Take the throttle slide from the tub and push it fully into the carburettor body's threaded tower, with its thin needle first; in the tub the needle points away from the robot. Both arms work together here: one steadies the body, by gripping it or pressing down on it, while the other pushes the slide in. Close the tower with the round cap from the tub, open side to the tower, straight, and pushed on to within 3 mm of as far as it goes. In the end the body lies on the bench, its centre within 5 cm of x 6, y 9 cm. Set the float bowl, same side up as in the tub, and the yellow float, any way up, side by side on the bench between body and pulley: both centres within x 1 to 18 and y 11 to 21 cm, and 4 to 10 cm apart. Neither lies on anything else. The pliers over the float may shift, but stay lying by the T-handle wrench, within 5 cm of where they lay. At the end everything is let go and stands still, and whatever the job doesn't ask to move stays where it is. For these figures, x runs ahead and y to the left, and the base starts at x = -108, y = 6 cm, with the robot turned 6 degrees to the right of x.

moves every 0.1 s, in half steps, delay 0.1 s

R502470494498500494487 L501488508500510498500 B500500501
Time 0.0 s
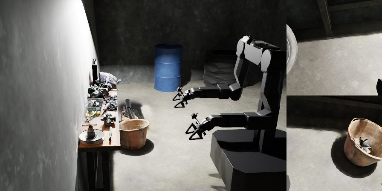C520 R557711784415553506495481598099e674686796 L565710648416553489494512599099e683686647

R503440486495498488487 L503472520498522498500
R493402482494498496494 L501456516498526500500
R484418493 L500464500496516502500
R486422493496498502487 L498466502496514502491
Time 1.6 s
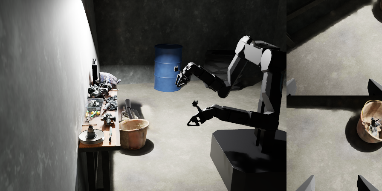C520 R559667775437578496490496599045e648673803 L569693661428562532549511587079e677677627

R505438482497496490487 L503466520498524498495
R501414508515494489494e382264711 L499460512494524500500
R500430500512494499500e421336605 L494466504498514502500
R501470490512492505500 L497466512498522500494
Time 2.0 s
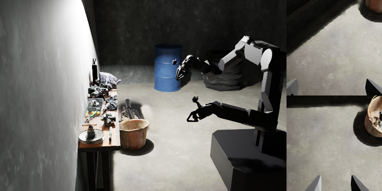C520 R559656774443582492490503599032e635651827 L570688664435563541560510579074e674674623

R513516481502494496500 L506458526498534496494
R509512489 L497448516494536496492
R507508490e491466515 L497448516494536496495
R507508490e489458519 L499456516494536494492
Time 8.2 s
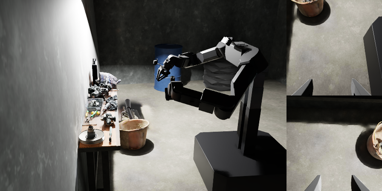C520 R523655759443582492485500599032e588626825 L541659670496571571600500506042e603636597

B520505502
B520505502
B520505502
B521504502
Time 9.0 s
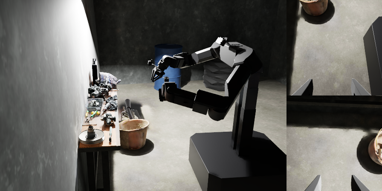C520 R514655755443582491484500599032e578626822 L532659667495571571600500507042e595636594

B520505502
B520505502
B520504502
B520504502
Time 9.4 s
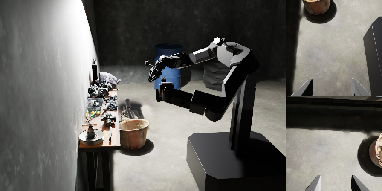C520 R509655753443582491484500599032e573626820 L527659665495571571600500507042e590636592

B520504502
B520505501
B520505501
B520505502
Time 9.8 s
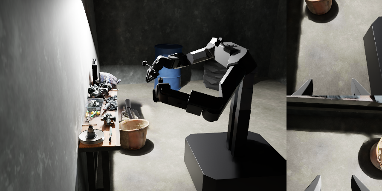C520 R504655751444582491484500599032e568626818 L523659663495571571600500507042e586636591

B520505502
B520505502
B520505502
B520505502
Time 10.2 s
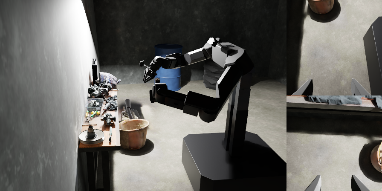C520 R499655749444582491483500599032e563626816 L518659661495571571600500508042e582636589

B520504502
B520504502
B520504502
B520505502
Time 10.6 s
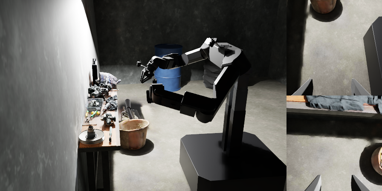C520 R494655747444582490483500599032e558626815 L514659659494571571600500508042e577636587

B520505502
B520505501
B520505501
B520505502
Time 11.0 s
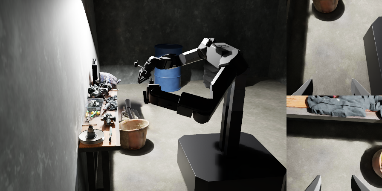C520 R490655745444582490483500599032e553626813 L509659657494571571600500508042e573636586

B520504502
B520504502
B520504502
B520505502
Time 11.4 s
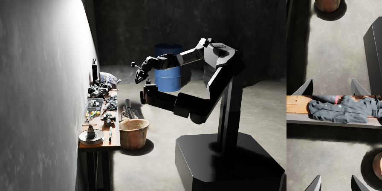C520 R485655743444582490483500598032e548626811 L505659655494571571600500509042e569636584

B520505502
B520505502
B521505501
B521505501
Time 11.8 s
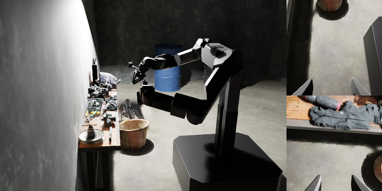C520 R480655741444582490482500598032e543626809 L500659653494571571600500509042e565636582

B521505502
B520504502
B520504502
B520504502
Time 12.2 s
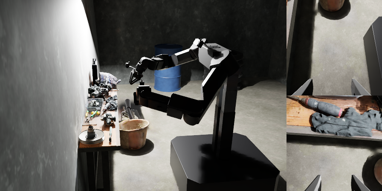C520 R475655739444582490482500598032e538626808 L496659651493571570600500509042e560636581

B520505501
B520505502
B520505502
B520505502
